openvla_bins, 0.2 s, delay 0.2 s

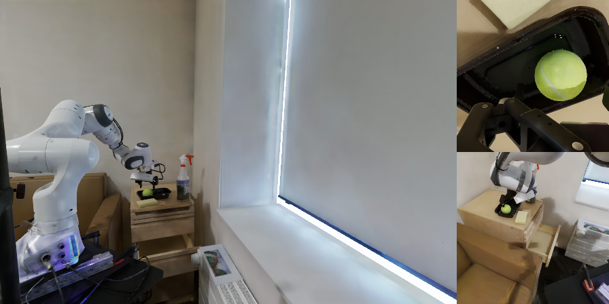R -549 244 1542, -11 83 54, -99 -11 -2, 84. Camera 534, 3 -99 -13

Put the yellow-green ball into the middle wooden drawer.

125 140 136 128 128 128 241
